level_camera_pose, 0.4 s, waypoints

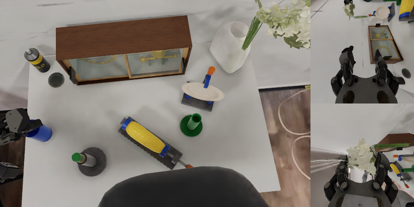R 383 494 353, -77 5 64, 3 100 -5, 80. L -328 675 152, 91 0 42, 0 100 0, 60. Camera 975, 0 96 28, 100 0 0
R596624338423505564503600495080 L418669288591500542500600500060

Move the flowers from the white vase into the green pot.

R576636305413503550501600496042
